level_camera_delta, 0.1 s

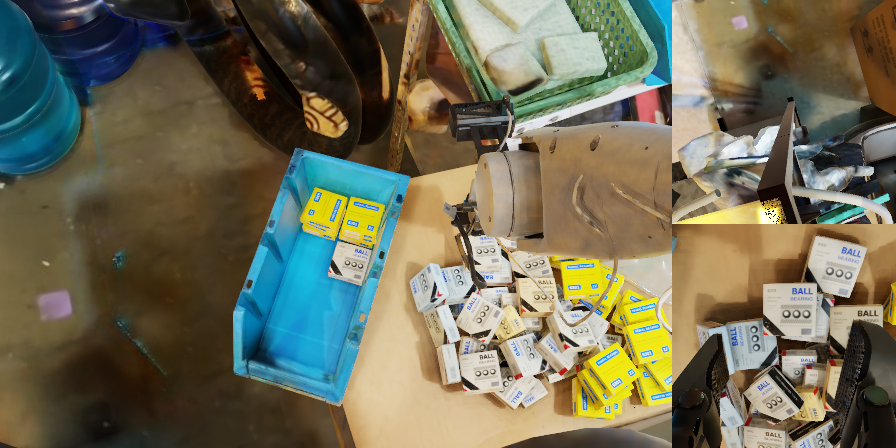R 183 885 344, 1 96 28, 100 -3 9, 62. L -375 542 183, -1 83 56, 100 3 -3, 121. Camera 1016, 0 94 35, 100 0 0

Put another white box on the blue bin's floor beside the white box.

R500502499500500500501
